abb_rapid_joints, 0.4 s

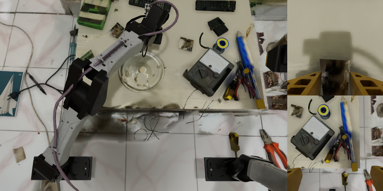R joints -12 80 97 -80 -7 -11, 298 -351 288, 45 3 -89, 2 -100 -3, 81. L joints -34 150 127 -33 -14 -19, 544 -11 16, 59 -11 -80, -19 -98 -1, 31. Camera 83 16 743, 25 0 -97, 1 -100 0
T_ROB_R: MoveAbsJ [-11.9,80.4,96.6,-80.3,-6.8,-10.7], vmax, fine, tool0;
T_ROB_R: g_MoveTo 80.8;
T_ROB_L: MoveAbsJ [-34.5,149.8,127.2,-33.1,-13.7,-19.3], vmax, fine, tool0;
T_ROB_L: g_MoveTo 30.5;

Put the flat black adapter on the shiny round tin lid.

T_ROB_R: MoveAbsJ [-9.2,90.3,96.3,-72.2,-8.5,-15.6], vmax, fine, tool0;
T_ROB_R: g_MoveTo 80.3;
T_ROB_L: MoveAbsJ [-34.4,141.9,122.7,-35.6,-13.6,-18.7], vmax, fine, tool0;
T_ROB_L: g_MoveTo 0.0;
